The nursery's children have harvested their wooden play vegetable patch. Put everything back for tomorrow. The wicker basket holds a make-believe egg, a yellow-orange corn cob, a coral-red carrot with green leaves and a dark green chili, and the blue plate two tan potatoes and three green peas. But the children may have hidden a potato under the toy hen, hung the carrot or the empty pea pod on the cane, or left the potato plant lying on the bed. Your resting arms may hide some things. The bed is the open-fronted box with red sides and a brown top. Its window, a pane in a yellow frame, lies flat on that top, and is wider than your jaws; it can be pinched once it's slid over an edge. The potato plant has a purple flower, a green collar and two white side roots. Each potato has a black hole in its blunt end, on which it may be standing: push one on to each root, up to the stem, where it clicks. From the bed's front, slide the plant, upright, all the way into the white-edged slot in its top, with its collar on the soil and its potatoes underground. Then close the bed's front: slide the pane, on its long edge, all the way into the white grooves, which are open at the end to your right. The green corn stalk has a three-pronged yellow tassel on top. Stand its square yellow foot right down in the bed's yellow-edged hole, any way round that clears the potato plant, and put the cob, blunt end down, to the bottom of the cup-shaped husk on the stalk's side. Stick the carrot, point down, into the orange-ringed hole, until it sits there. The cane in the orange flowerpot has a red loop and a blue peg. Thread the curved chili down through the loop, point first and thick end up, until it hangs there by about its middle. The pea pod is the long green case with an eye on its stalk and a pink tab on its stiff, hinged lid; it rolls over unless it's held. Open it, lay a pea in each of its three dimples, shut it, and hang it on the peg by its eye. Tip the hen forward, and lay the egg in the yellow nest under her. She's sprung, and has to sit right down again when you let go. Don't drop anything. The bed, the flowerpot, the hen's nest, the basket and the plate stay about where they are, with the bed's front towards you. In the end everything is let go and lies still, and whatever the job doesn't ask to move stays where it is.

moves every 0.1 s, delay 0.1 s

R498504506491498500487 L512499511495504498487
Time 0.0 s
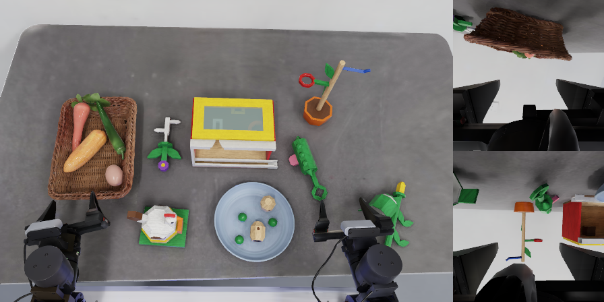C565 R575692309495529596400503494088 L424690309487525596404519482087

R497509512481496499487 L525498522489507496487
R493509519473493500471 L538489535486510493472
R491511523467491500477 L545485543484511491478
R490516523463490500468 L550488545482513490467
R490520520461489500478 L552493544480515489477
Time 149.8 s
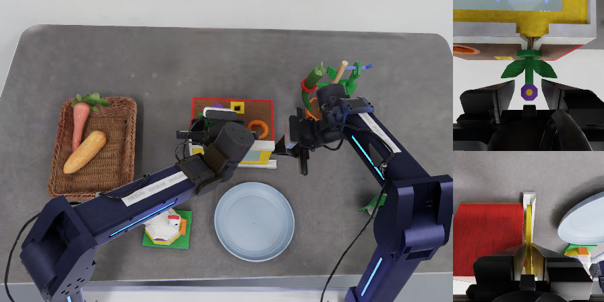C565 R538697340436577504497502400007 L504675355500543590400500499040

L499498500
L499498500
R507495499 L500495494
R514489499 L500493487
R528485491499509501506 L497490480
R540482483498518501500 L494489477499499501500
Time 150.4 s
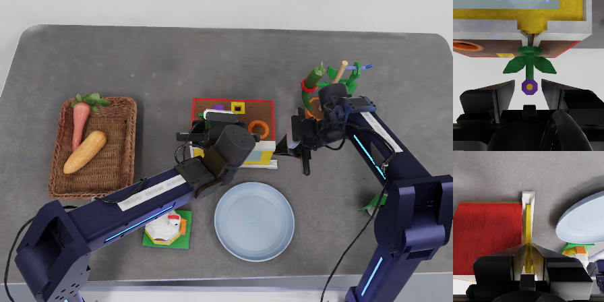C565 R540696339435576503497501400007 L505672351501543590400501500040

R550482472496531502514 L474495482492502505500
R553486468496540502500 L455502487486504509500
R555495464494544501500 L439510492480506512506
R557503464492546500493 L437515492477509513506
R560507464492546499500 L436520492476510514506
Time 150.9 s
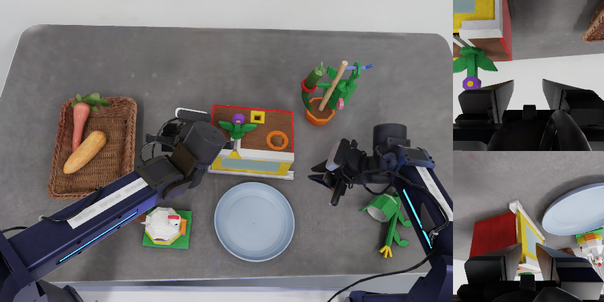C565 R560691322439574528449491414019 L488670345500558581400492506044

R560510463492546498500 L437522491476511514500
R561514461491545498509 L438524490476511514505
R560516459491545498509 L439524490477511513500
R560519457490544498508 L441525491477512512500
R558521456490543498500 L441526492477512512500
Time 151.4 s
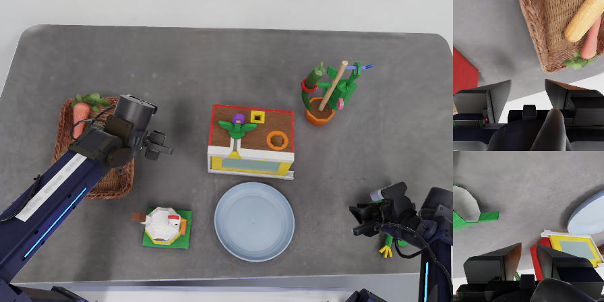C565 R585695303466577554407481468022 L456680342494583555406478524051

R556523456490541498500 L442529492478511512500
R553523457490539498500 L442530491478511511500
R542519466492530497500 L445530492479511510500
R533514474493523497500 L448530493480510510500
R522507484495513496500 L462523494485508507500
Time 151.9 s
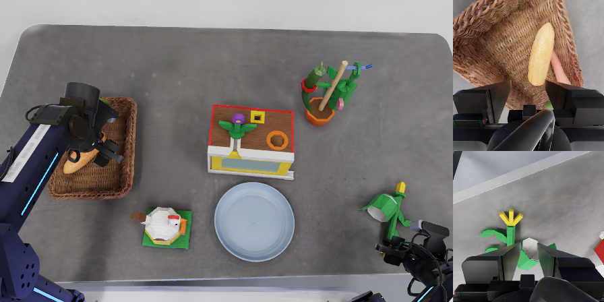C565 R605705287494582556406476525024 L428694340483595525415473545051

R514503490496507496500 L472517495489506506500
R509502493496503496500 L486507498494504503500
R509502494496503496500 L495503498497502501500
R509502494496503496500
R509501493496503496500
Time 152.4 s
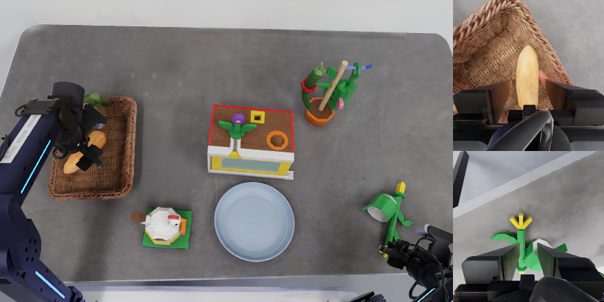C565 R608706285498583555408477531024 L418700339478596515420473554051

R506501495497502497500
R504500497
R502500499
hold
hold
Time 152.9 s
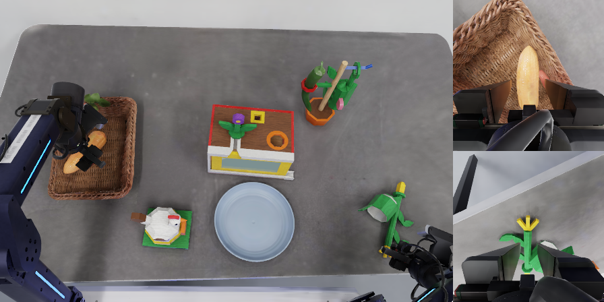C565 R609706284501585553408481533024 L418700338478596515420474554051

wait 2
R500507505
R501513509
R501514509
R502511508
R501510506500502499500
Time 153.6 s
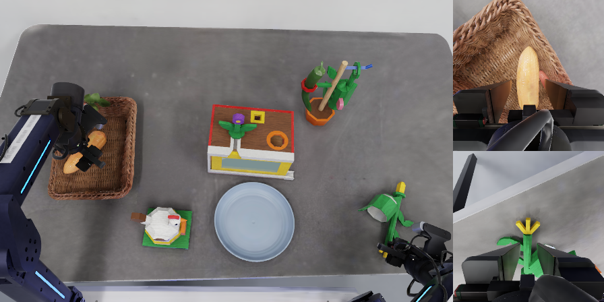C565 R609710287501585553407481533024 L418700338478597514420474554051

R500509505
R501508504
R501506504
R500507504
R500507504
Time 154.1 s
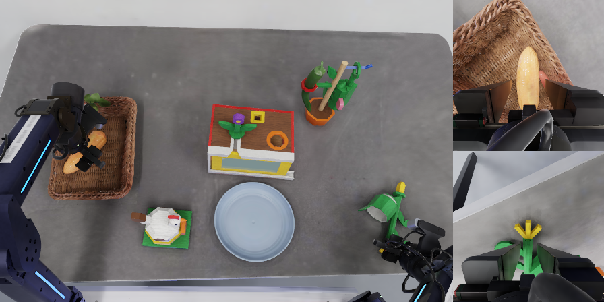C565 R610714289503585553408482534024 L418700338478597514420474554051

R500506503
R501504501500500500476
R500502500500500500476
R500502499500500500487
R499502499500500501487
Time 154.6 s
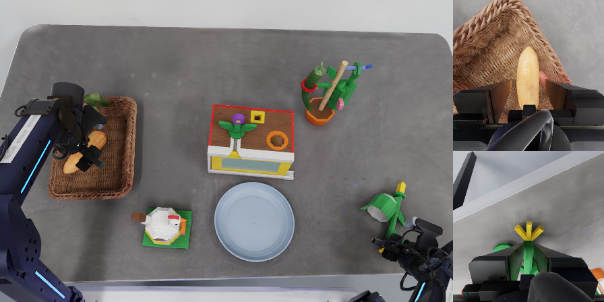C565 R610715290503585553408482534014 L418700338478597514420474554051

R499502499500500501487
hold
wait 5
R499491499
R499481499
R497468505499497498490
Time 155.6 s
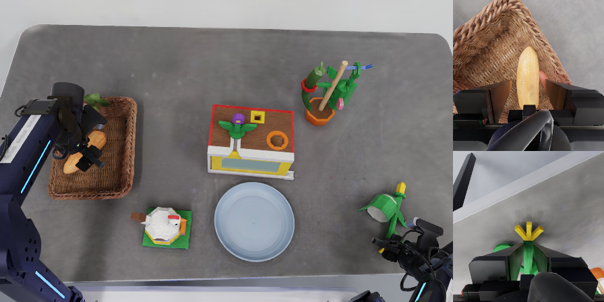C565 R610714290502585552408481534014 L418700338478597514420474554051

R494460510499495496490
R484457525498486490490
R476457537497479485490
R473456544497475481490
R474456545497474479490
